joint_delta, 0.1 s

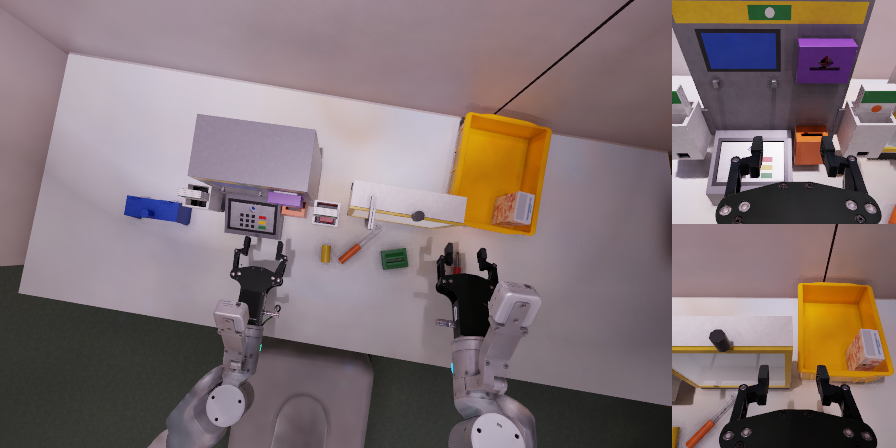R joints 47 31 -23 -102 91 63 -65, 608 -247 248, 85 -1 -53, -2 -100 0, 45. L joints -18 6 30 -108 -27 41 41, 574 87 159, 97 0 -24, 0 -100 1, 52. Camera 605 -44 812, 5 1 -100, 14 -99 0

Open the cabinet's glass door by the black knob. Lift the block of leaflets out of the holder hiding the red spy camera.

R514482482504493487482501 L472485524519481513539501
